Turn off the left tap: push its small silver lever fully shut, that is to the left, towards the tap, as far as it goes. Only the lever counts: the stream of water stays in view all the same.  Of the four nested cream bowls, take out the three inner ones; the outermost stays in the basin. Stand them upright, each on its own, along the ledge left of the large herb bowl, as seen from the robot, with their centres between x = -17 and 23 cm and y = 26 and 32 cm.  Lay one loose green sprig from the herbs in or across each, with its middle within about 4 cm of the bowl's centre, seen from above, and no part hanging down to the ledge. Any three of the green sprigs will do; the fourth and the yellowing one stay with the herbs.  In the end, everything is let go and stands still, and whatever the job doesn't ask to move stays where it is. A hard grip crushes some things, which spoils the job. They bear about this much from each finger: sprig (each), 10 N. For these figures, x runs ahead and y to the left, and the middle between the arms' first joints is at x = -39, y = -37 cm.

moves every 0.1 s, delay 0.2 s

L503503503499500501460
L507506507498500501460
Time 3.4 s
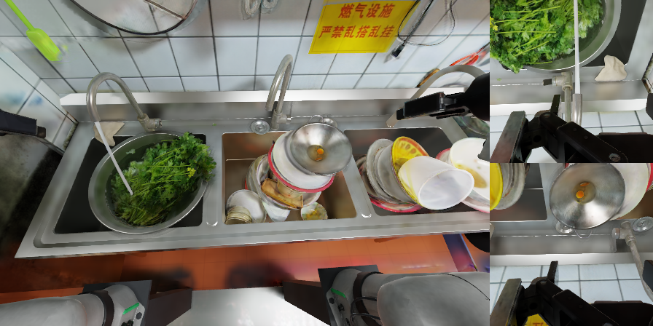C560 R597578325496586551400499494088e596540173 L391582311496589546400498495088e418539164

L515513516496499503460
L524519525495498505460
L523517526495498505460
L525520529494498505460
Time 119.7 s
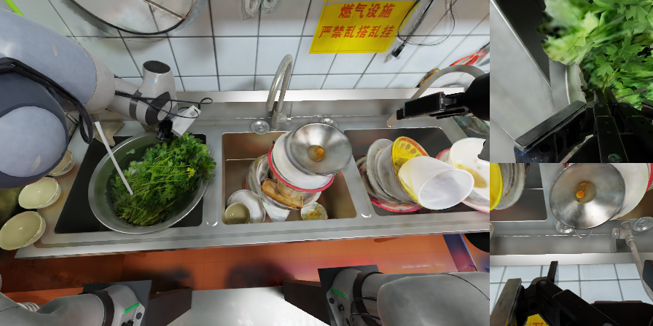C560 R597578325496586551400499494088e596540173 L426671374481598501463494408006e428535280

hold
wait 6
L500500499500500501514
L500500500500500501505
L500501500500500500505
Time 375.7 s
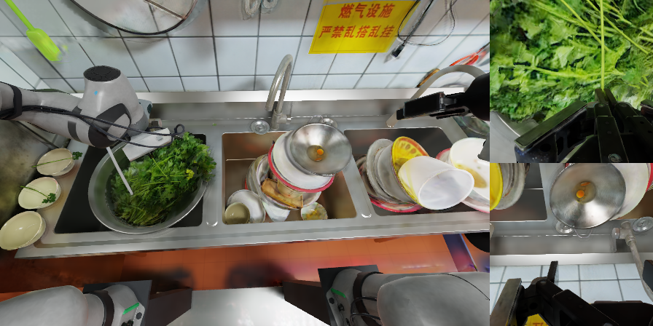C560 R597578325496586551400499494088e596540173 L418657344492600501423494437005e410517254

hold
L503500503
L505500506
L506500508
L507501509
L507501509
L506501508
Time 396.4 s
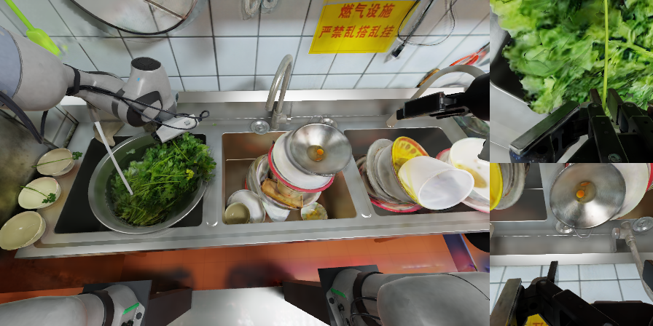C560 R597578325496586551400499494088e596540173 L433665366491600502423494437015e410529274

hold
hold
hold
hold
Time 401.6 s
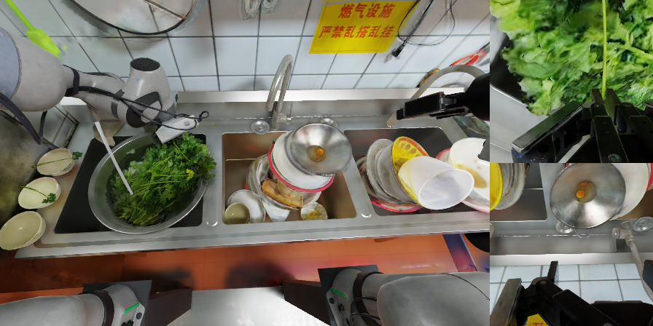C560 R597578325496586551400499494088e596540173 L433665365492600501423495437011e410529274

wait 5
L500500499500500500494
L500500500500500500494
L500500500500500500494
hold
hold
hold
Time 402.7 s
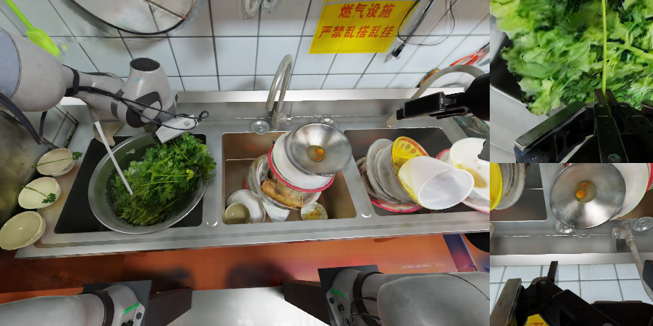C560 R597578325496586551400499494088e596540173 L433665365492600501423495437005e410529274

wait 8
L500497500
L500494500
L500494500
L500495499
L500495498
L500496498
L500496498
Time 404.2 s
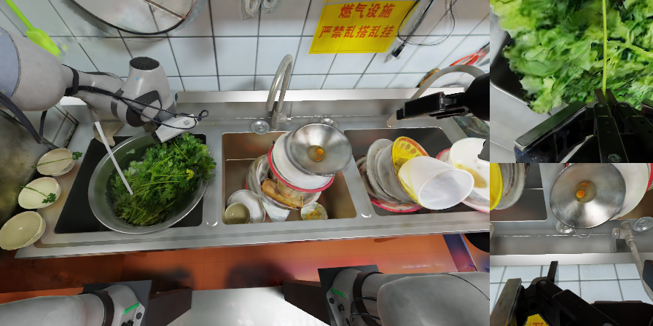C560 R597578325496586551400499494088e596540173 L433664366492600501423495436005e410529274

L500496498
L500496498
L500496498
L500496498
L501498498
L501499498
L501501498
L501501498
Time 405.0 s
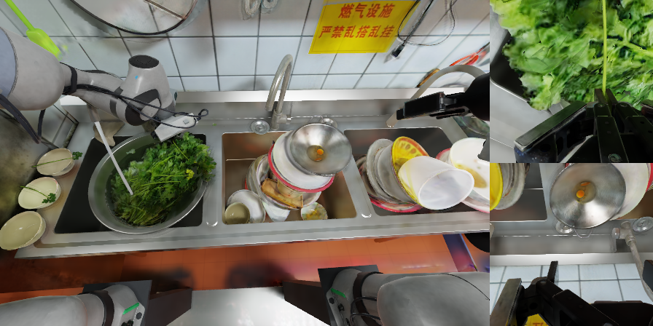C560 R597578325496586551400499494088e596540173 L432663366492600502423495436005e410528274

L501501498
L500501498
hold
hold
hold
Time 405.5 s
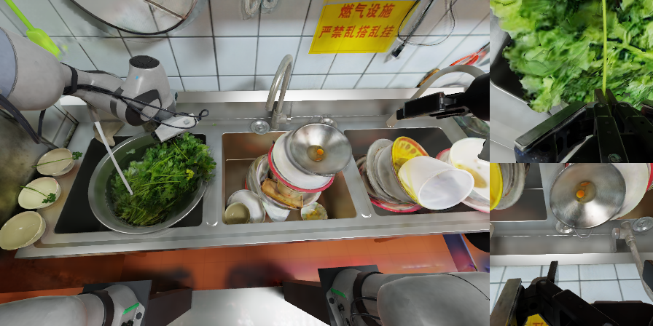C560 R597578325496586551400499494088e596540173 L433663365492600501423495437005e410528274

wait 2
L496494493
L493488485
L493489485
L494490489
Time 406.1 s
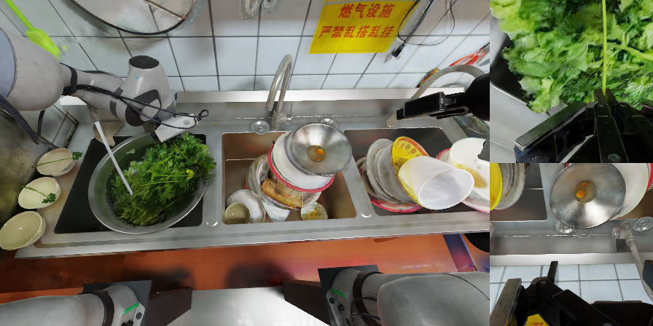C560 R597578325496586551400499494088e596540173 L432663364492600501423494436005e410527272

L497494494
L500498498
hold
L501502502
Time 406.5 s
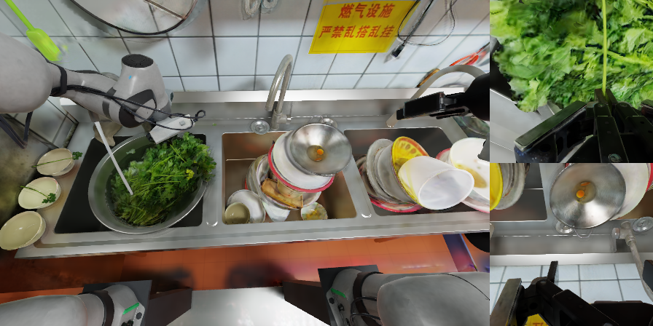C560 R597578325496586551400499494088e596540173 L431660361491600501423494436005e410525269

L501502502
L500502503
L501502502
L501502502
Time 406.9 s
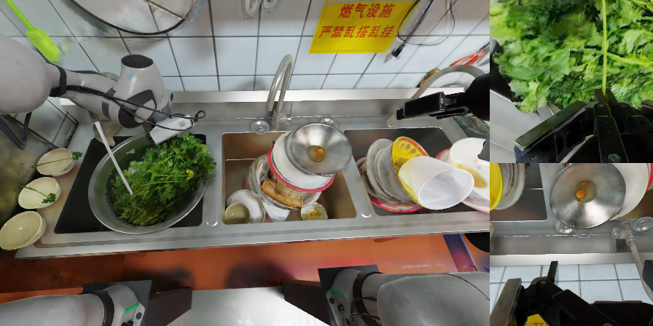C560 R597578325496586551400499494088e596540173 L431660361492600501423494436005e410525269

L501502501
L501502501
L501502501
L501502501
L501502501
L501502501
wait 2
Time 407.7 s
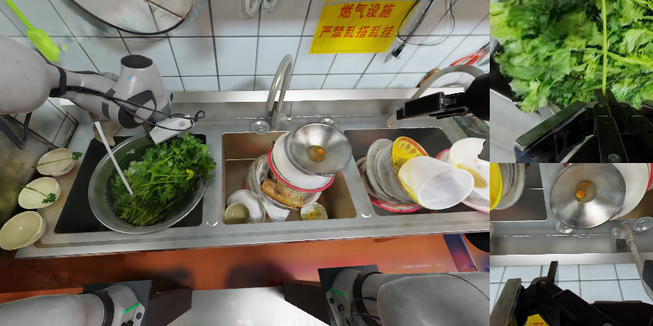C560 R597578325496586551400499494088e596540173 L431660361492600502423495437005e410525269

hold
L500499502
L500499502
L500499502
L500499502
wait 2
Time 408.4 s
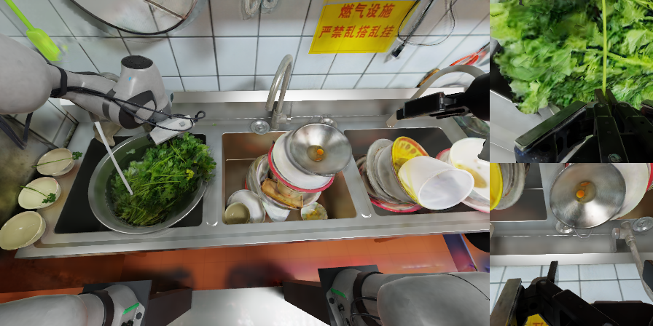C560 R597578325496586551400499494088e596540173 L431661361492600502423495437005e410525269

L497499497
L495499494
L493498491
L492498489
L491497486
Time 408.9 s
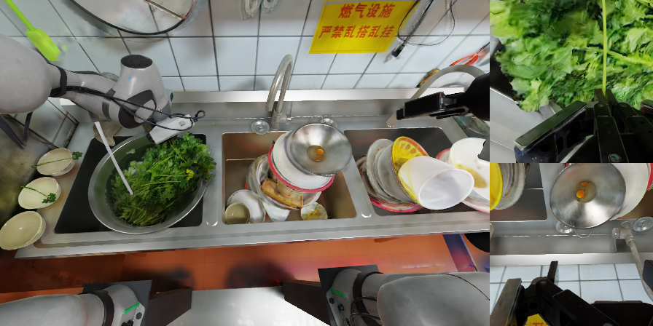C560 R597578325496586551400499494088e596540173 L431660361492600502423495436005e410525269

L491496485
L492495485
L494493487
L495492488
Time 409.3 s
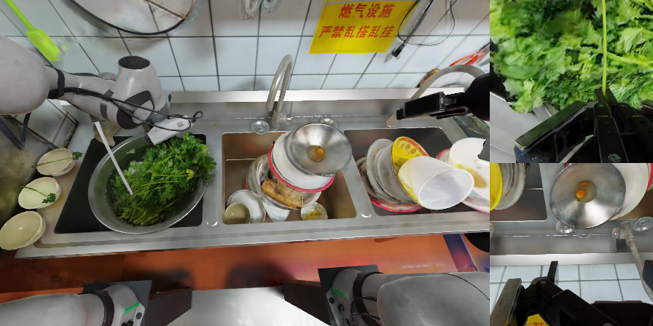C560 R597578325496586551400499494088e596540173 L429661360493600501423495436005e409525269

L496492490
L496492490
L496493490
L496493490
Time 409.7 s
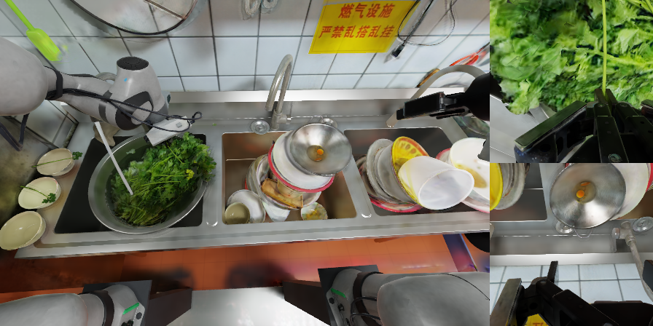C560 R597578325496586551400499494088e596540173 L429661360493600501423495436005e409524268

L496493491
L497494494
L499496497
hold
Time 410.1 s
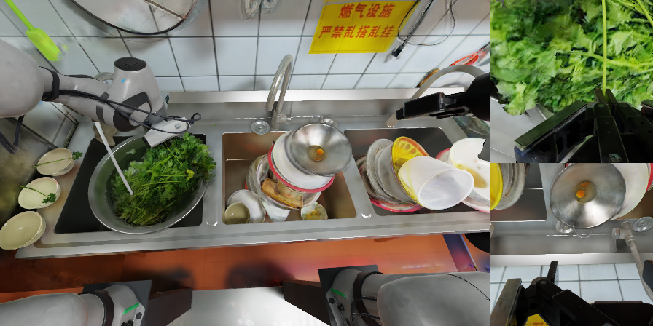C560 R597578325496586551400499494088e596540173 L428660357492600501423495436005e409523266

L501502501
L501503502
L501503502
L501503503
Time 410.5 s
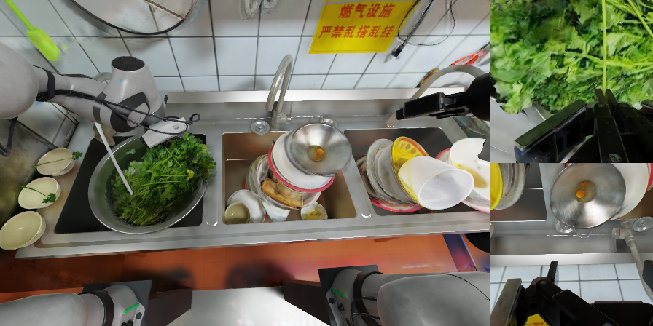C560 R597578325496586551400499494088e596540173 L427659357492600502423495437005e410522264

L501503503
L501503503
L501503503
L501503503
L501503503
L501502503
L500501503
L500499502
hold
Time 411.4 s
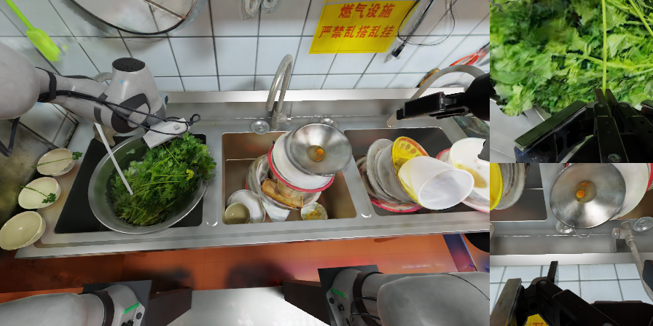C560 R597578325496586551400499494088e596540173 L428660357492600501423495437005e410523265

hold
hold
hold
L497499495
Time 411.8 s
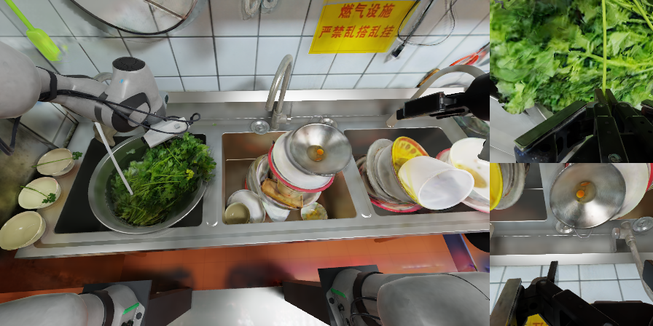C560 R597578325496586551400499494088e596540173 L428659358492600502423495436005e410523266

L495499493
L493498491
L492498488
L492497486
L492496485
L493495485
L494494487
